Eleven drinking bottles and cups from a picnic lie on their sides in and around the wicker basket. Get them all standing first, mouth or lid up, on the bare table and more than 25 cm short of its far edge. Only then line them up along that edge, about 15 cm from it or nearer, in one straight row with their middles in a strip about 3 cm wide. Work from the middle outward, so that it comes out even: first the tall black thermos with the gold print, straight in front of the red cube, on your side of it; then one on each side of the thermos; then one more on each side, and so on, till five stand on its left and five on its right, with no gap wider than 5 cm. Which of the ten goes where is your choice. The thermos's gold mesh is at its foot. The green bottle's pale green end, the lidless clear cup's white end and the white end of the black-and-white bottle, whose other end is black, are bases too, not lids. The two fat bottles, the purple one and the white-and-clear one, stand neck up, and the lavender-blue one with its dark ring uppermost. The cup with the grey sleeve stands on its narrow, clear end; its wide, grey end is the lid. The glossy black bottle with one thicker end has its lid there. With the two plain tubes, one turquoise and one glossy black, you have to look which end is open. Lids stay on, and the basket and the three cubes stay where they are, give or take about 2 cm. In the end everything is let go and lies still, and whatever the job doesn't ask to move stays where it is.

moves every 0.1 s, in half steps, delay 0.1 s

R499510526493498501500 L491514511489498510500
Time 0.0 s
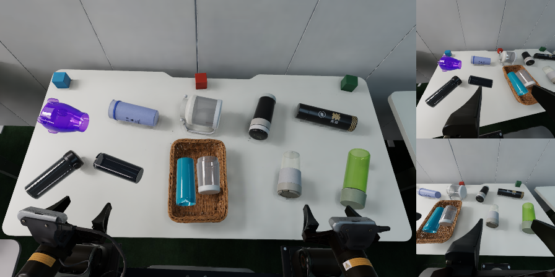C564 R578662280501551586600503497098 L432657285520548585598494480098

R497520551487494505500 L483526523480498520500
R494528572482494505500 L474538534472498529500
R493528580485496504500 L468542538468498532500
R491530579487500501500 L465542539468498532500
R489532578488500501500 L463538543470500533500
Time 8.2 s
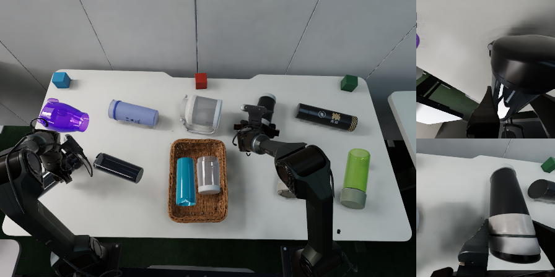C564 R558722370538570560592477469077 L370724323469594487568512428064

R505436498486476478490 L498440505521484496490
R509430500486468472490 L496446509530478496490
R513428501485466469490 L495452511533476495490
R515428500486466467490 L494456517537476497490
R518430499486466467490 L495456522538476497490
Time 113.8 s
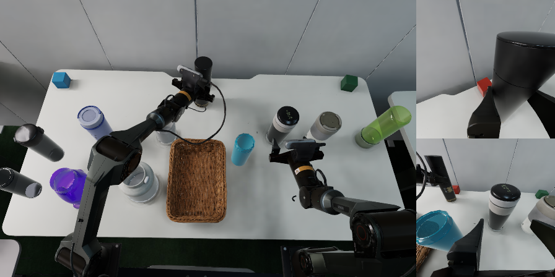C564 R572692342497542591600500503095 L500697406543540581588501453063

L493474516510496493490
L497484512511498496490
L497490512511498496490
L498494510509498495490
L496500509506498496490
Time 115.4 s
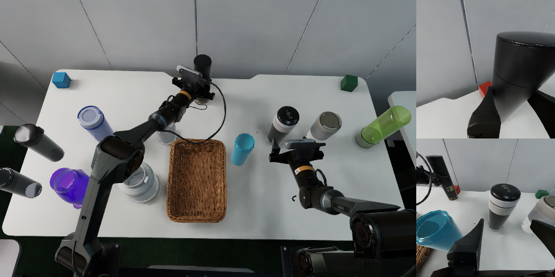C564 R572692342497542591600500503095 L500698409542534584589501454063

L494516499
L494514499
L494514499
L494514499
L494514499
L498508499497500501525
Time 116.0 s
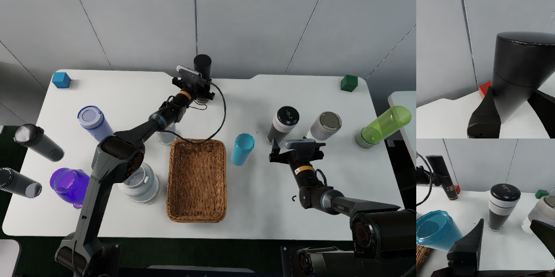C564 R572692342497542591600500503095 L500698409542533584589501455063

L501500498500500500525
L487490475500500500521
R499500502 L482460452
L476426441508502497500
R501500503 L479400440514502493500
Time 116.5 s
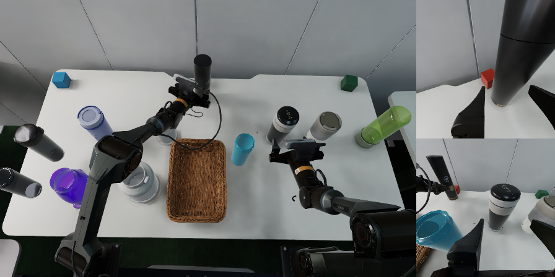C564 R572692342497542591600500503095 L495706403540541582590501456086

L477398439513498495500
L473408438510492498500
R500500504 L469422436508488501511
R500500504 L470430434506486501511
R502500505 L468438433506486501506
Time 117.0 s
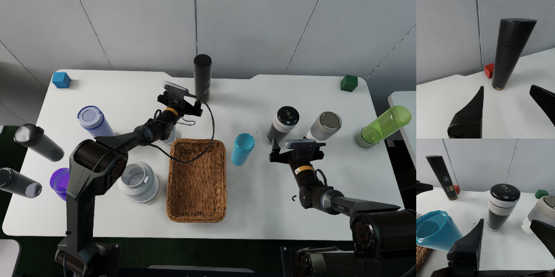C564 R572692342497541591600500503095 L487699389535543583592501461094

L466444434506486501500
L466446434506484501500
L465448436505484502500
R497502503 L463450435505484502500
R498502504 L463452435504484502500
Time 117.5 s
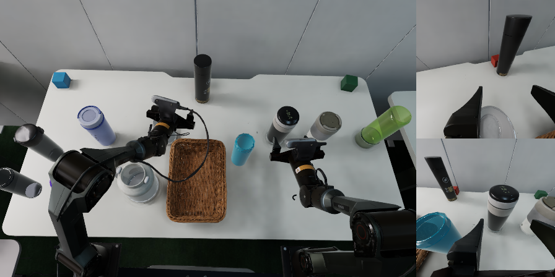C564 R573692342498541591600500503095 L477697374523549584596503471097

L461454435504484500500
L461456435504482500500
L461460435502482501500
R500504500 L461464435500482500500
L478464457503488499500
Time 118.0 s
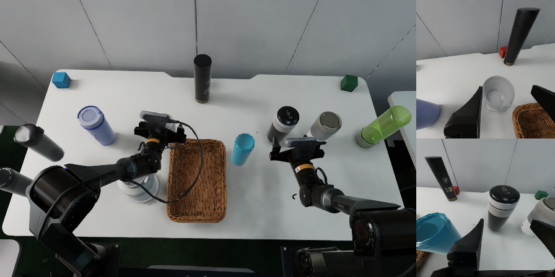C564 R573692343497541591600500503095 L468696359511554584599505484097

L485478465502490496500
R499500502 L490486469502490496500
L489490466500490496500
L496482479502492496500
L502484490502494495500
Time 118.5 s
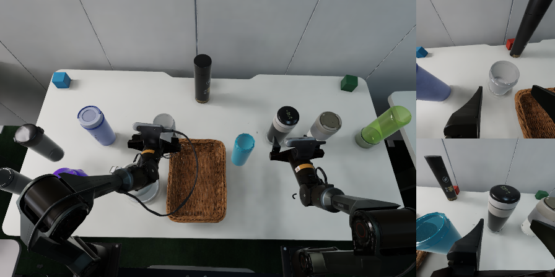C564 R573692343497541591600500503095 L462699350503559581600505492097

L508488497502496495500
L509490500503498493500
R500500500 L510494498502498495500
L510496498502498495500
L512496499502498495500
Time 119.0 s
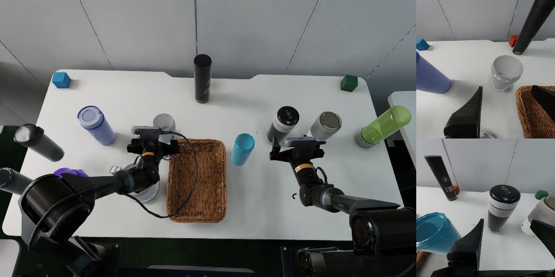C564 R573692343497541591600500503095 L462701348501561579600503496097

R502500501 L510496498
L510496498502498495500
L510490502
L511482505505500498500
L513478506505502498500
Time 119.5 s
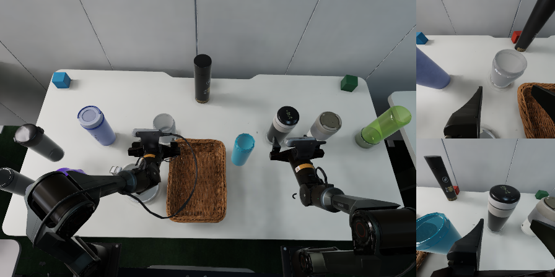C564 R573692343497541591600500503095 L461705347500563577600502499097

L513476506508502497500
L515476507508502497500
L515476507508504497500
L512478508507504499500
L508480508507502499500
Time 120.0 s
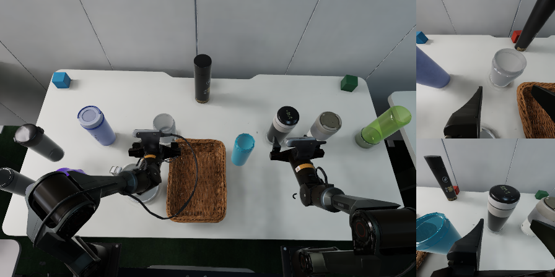C564 R573692343497541591600500503095 L462704346500563577600501499097

L506482507
L505488504
L504494502
hold
hold
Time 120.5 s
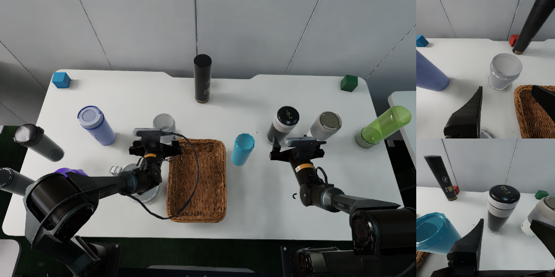C564 R573692343497541591600500503095 L463702347501561579600501498097

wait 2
R498508523 L508508512
R497518547 L515514524
R496524562 L514530541
R497520565 L505544548
R498510545 L496540538
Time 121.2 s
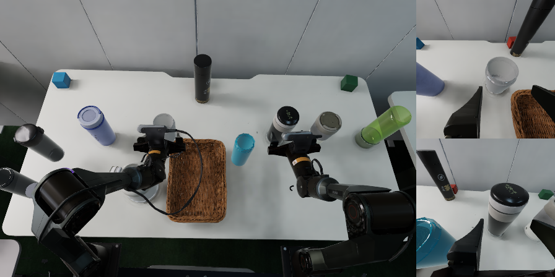C564 R573696350497543590600500503095 L466703352502560580600501497097

R499506537 L494538532
R500504530 L496536529
R498504530 L497536527
R498502523 L497532521
R498502519 L497530516
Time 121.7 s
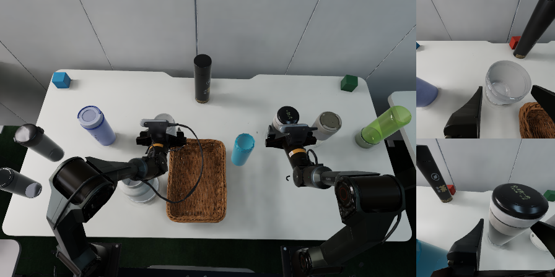C564 R572699357497543590600500503095 L466708359501559581600501497097

R499500517 L497530512494500499500
R499498517 L497530512494500499500
R499498517 L498530510494500499500
R500498515 L498528510494500499500
R499498513 L496528509494498499500
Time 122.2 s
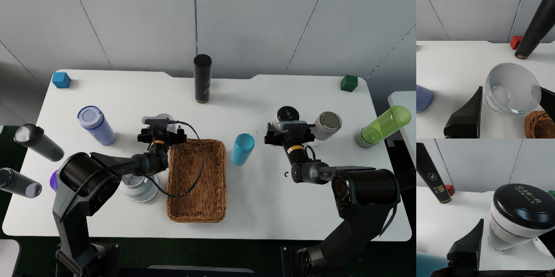C564 R572701360497543590600500503095 L466710363502559581600501497097

R499498508 L496526505494498499500
R500496504 L496522500494498499500
R501496503 L495520496494500499500
R501494503 L495518496494500499500
R499494502504500502460 L495518496494500499460
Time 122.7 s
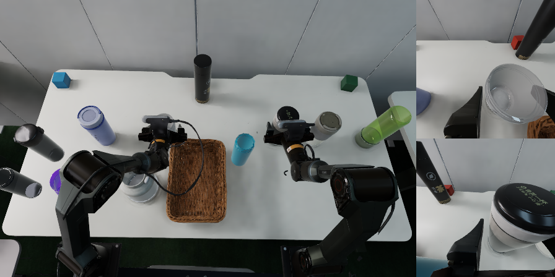C564 R572701361497543590600500503095 L466711364501559581600501497097

R499494502504500502460 L494518495494498499460
R499496502504500502460 L495516496494500499460
R499496502502500501460 L498514495496500500460
R499496502502500501460 L498514495496500500460
R498496499502500501460 L498514495496500500460
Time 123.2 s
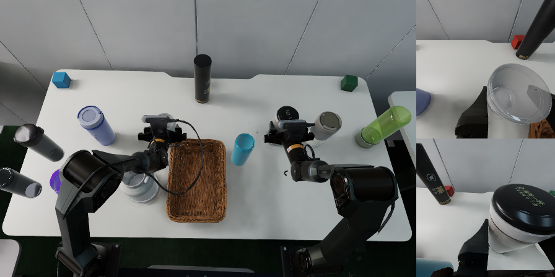C564 R572701362497542591600500503077 L466712365502559581600501497081

L498512495
L498512495
L498512495
L498512495
L498512495
L498512495
L499512493
L499512493
R501470503 L500486496
R500444504 L499460497500500500490
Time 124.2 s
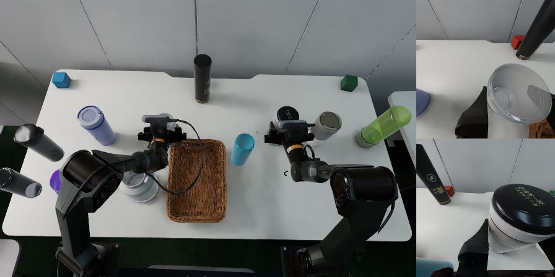C564 R572701362497542591600501503077 L466712365502559581600501497081

R492432527495498502490 L501450512499506502490
R485424554496498505490 L505442528501512503490
R470430577500498504490 L510438551504516502490
R455438581503496503490 L515434566508516501490
R443452578506496501490 L514432576513516501490
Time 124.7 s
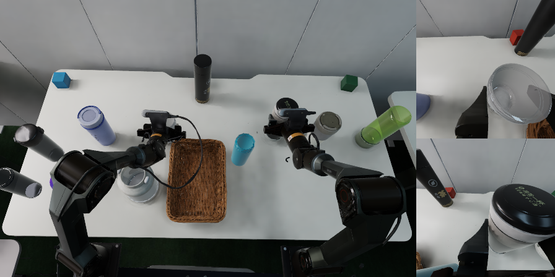C564 R570695367495549587600504503077 L466711366507567574600500491081

R441466572507496499490 L514432583514516502490
R439472569507496499490 L512438582514516504490
R437472568508496497490 L512440582514518504490
R434468569510496498490 L512442582514518502490
R434466569512496499490 L512442580514516502490
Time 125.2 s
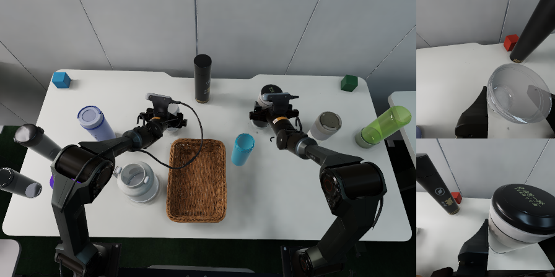C564 R558695380493550586600504506077 L469709378516568571598500478081

R434464569512496499490 L512444582515518500490
R432464568512494497490 L514442583516520503490
R430464568512494497490 L514440583518518499490
R430462568513494499490 L512440582520520500490
R430462568513494499490 L512440582522520501490
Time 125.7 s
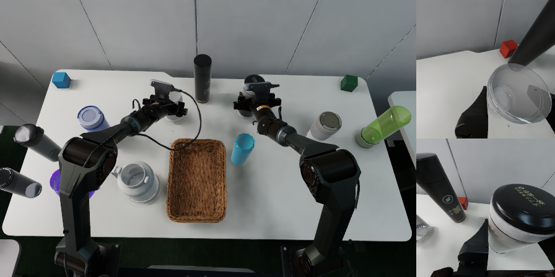C564 R544696391491549587600502509077 L472710391526569568594497466081

R429460565513492499490 L512440582522522501490
R429462565513492499490 L514442581522522499490
R428462564513492501490 L515444579521522496490
R431466561511492500490 L517446571521522496490
R437470553511490500490 L517446560520522496490
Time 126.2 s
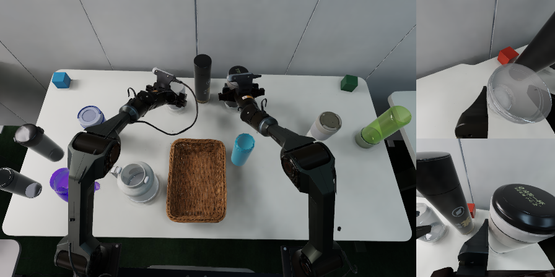C564 R532698403488546588599502513077 L475711404538566565587498451081

R448468543509492500490 L514450548519518497490
R465468528508494501490 L511454535516510498490
R478466519508494501490 L506462525514504498490
R484476511508494501490 L504472520513500499490
R485482509508494501490 L503478517513500499490
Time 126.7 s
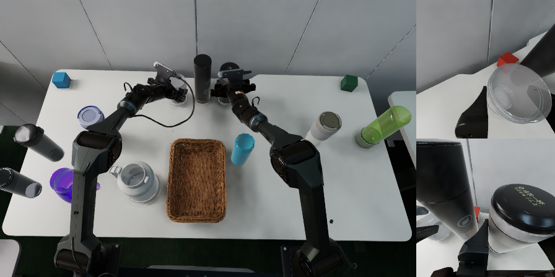C564 R526701409486545588599500515077 L476712409546563563582498443081

R488488508508496501490 L502482516511498500490
R490492507505496502490 L501488513509498500490
R490498507 L499492513509496500490
R489502504 L499498513508496501490
R492502503 L498498510505496502490
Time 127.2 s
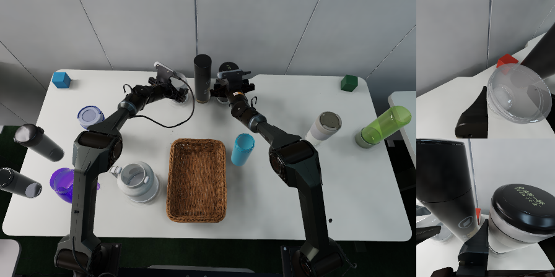C564 R525701410485542590599501516077 L477712410548560564581499441081

R492508503 L496500509505496502490
R493512501 L496504509504494502490
R493512501 L497504507504496502490
R493510501 L495504506504494502490
R494512499 L495504506503494503490
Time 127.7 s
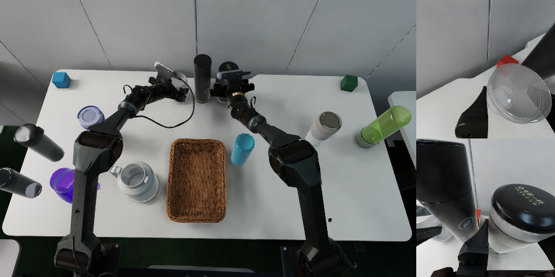C564 R525701410485540590599501516077 L477712411548559565581499441081

R494512499 L495504506503494503490
R494512499 L496504505501496503490
R494510499 L496504505503496503490
R495510498 L496504505
R495510496 L497504503
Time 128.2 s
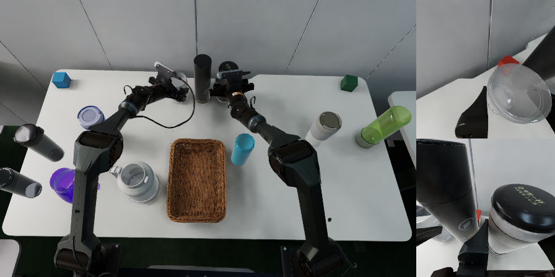C564 R524701411485540590599501516077 L477712411547558566581499442081

R497510497 L496504500
R497510497 L496504500
R497508497 L496504500
R497508497 L496504500
R497508497 L496504498
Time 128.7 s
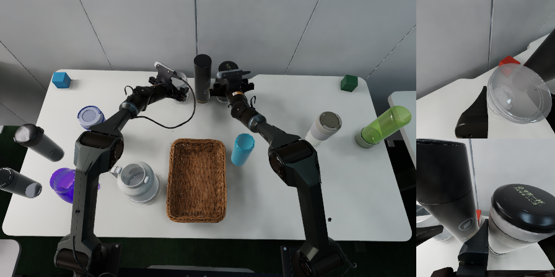C564 R524701411484540590599501517077 L477712412547558567582500443081

R497508497 L498504499
R497508497 L498504499
R497508497 L498504499
R497506497 L498504499
R497506497 L498504499
R497506497 L498504499
R499506497 L498504499
R499506497 L498504499
R499504497 L498504499
R499504497
R499504497
R498504499
R498504499498500499522 L498502499499500502518
R498504499498500499522 L498502499499500502518
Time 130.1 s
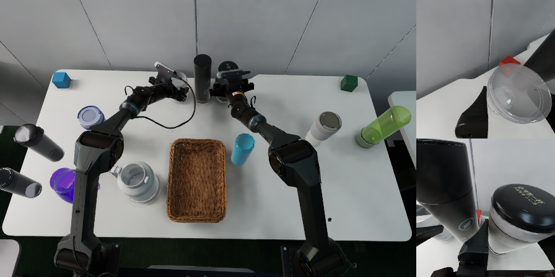C564 R524701411484540590599501517078 L477712412547558567582500443081

R500502500500500500518 L498502499499500502515
R506482507507502499500 L505482504
R510464513511504500500 L507460510507500494500
R510464513511504500500 L506458511507500494500
R509466510509504500500 L505462509506500496500
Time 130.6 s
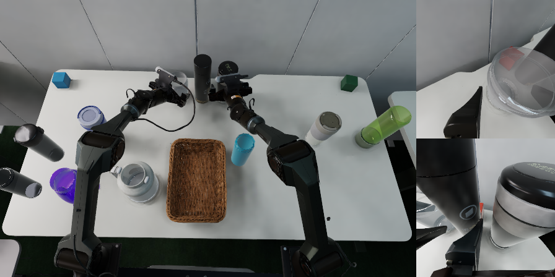C564 R523706409483545588598501518097 L476717410545561565582500443097

R508466497506502501500 L497464497
R506468481 L490468483
R509474465 L482470468
R507482455 L476474461
R506484448 L468470455
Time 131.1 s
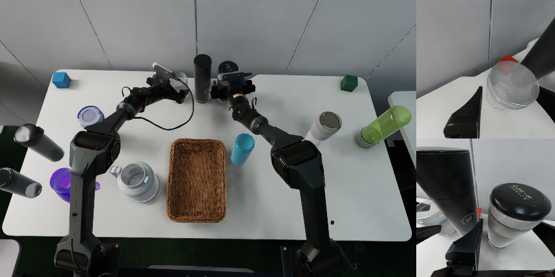C564 R525699406484541590599501517097 L475709408546559567582501443097

R504480443 L466466450
R505476439496498500500 L461462445496494505500
R506474437494498499500 L457462444493490510500
R507476435491496500500 L451464443492484512500
R508480433489496500500 L447468441493482515500
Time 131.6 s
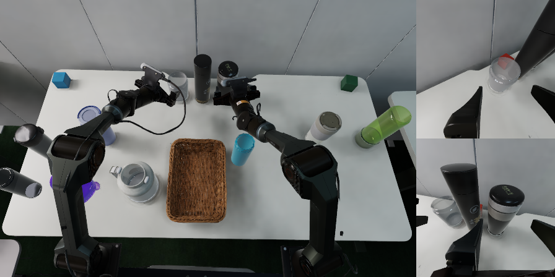C564 R527693395484543589598501518097 L466699399541561568584503446097

R509486430487496501500 L444474440495480515500
R508490429485496500500 L443476442498480514500
R507494426487496499500 L445476441500480515500
R507494426487496499500 L447476441501482513500
R507496424489496500500 L447474441503482512500
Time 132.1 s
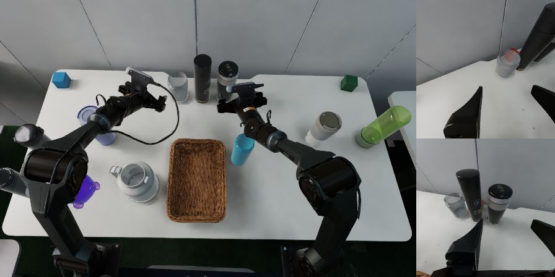C564 R530686382482547587598502519097 L455691387526565572590510458097

R507498426489496500500 L447474441506484511500
R507500424492496499500 L445476441507484510500
R506502424492496499500 L443476442508484508500
R507504424492496499500 L440478443510486507500
R509504425494498499500 L440478443513486506500
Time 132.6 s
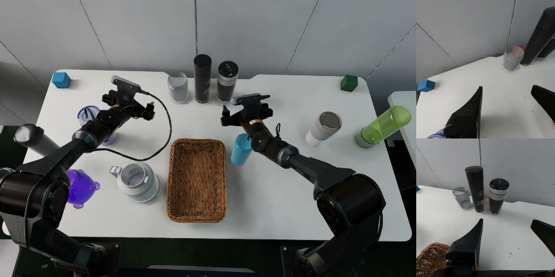C564 R531683368481550584598503521097 L445684375514562577593517468097

R511504426494498499500 L438480442514486504500
R513504427 L438480442516488503500
R513504427495498498500 L438484442515490500500
R514504425 L438486442515490500500
R514506425496496498500 L440492443514488498500
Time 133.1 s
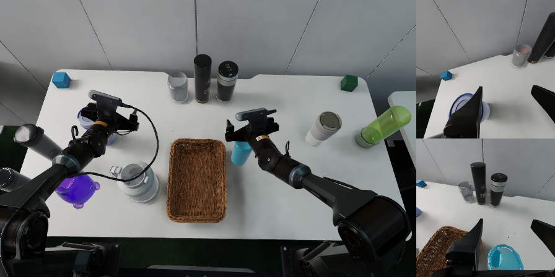C564 R534681353479552583597503522097 L432678363505555583595522479097

R516510426 L440494443512488497500
R515512428494496499500 L440500443511488494500
R515514428494496499500 L440504443511488494500
R515524428492498499500 L444516444511488490500
R514536430493498497500 L446526445512490488500
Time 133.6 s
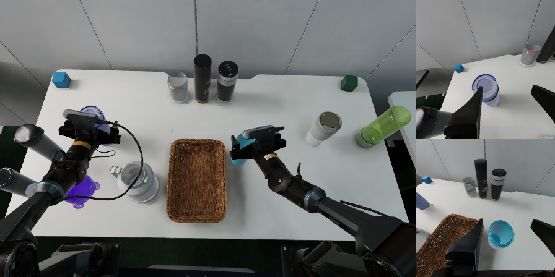C564 R537681339477553582597504524097 L418677351498548587597521491097

R512546439492498494500 L455540458509494484500
R510548454492500494500 L469544471507498484500
R507544464491502496500 L481544483506500483500
R506530476495502498500 L491536490501502487500
R506530483495502498500 L496534494499504488500
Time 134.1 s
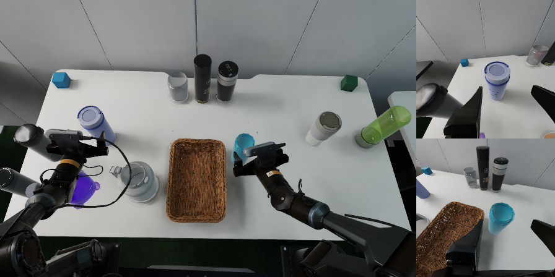C564 R538687329478556580597502525097 L409683344497543590599512498097

R505532485493502497500 L497536497499504488500
R504534486493500497500 L500538496499504488500
R502536486494500495500 L502534496499504488500
R502534486494500495500 L502530496498504490500
R504532486494500495500 L502530496500504491500
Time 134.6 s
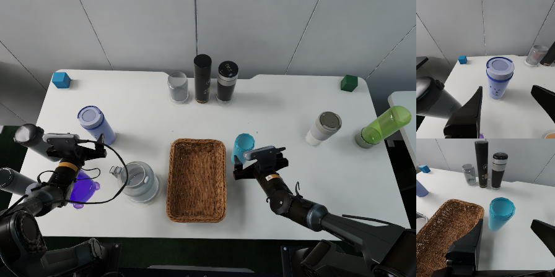C564 R539689328479557579597502524097 L407687344500543591600507497097

R503532488494500495500 L502530495500504491500
R503532488494500495500 L502528495500504491500
R502528490494498495500 L507522494499504493500
R502522490495498496500 L509518495498502495500
R501520492495498496500 L509514495
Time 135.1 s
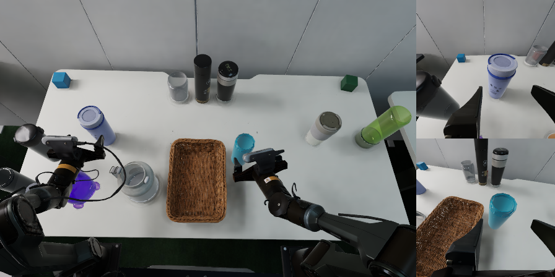C564 R539692326480558579597502523097 L406690344502542591600503496097

R503520493495500496500 L507514494
R503520493495500496500 L507514494
R503518493495500496500 L507514494
R503514493 L504510495
R502510495 L502506496
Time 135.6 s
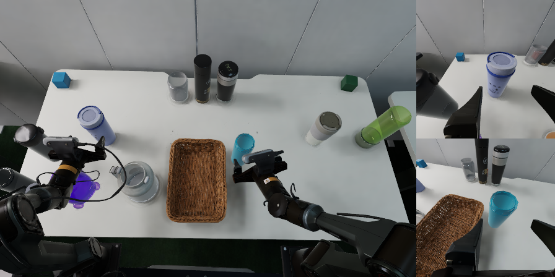C564 R539693326480559578597501524097 L406691343503542591600502496097

R502506496
hold
hold
hold
hold
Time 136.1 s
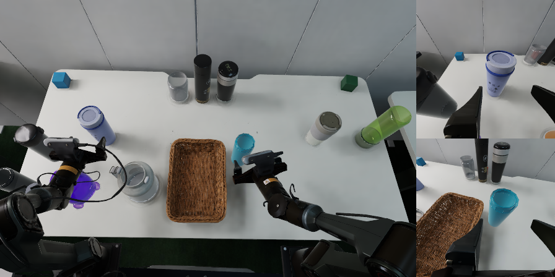C564 R539695325481560578597501523097 L407692343504543590600501496097

R491516520 L498510530
R485532539 L495518555
R483526538 L494514552
R482516545 L496510553
R484514545505500504500 L500510550
